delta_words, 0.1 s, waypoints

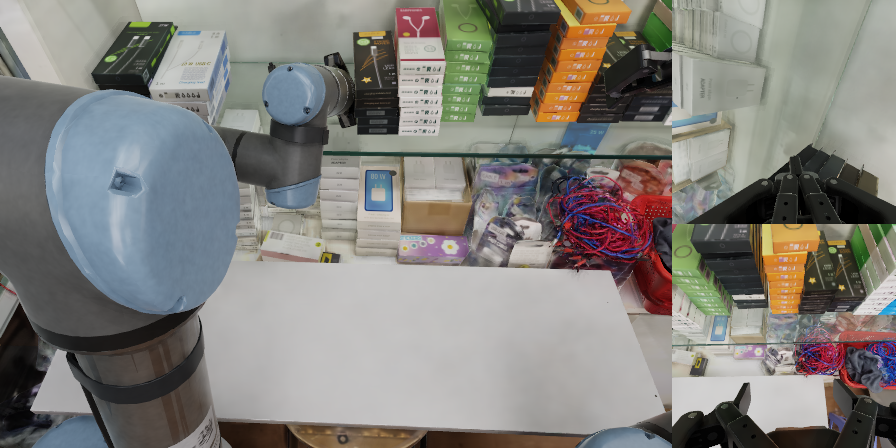R 370 341 477, 1 87 49, 100 0 -3, 88. L 16 498 750, 26 53 81, -23 -78 58, 0. Camera 518, -2 76 65, 100 2 0

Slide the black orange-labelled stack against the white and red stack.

L left 10 up 12 near 2 tipaway 0 close 1
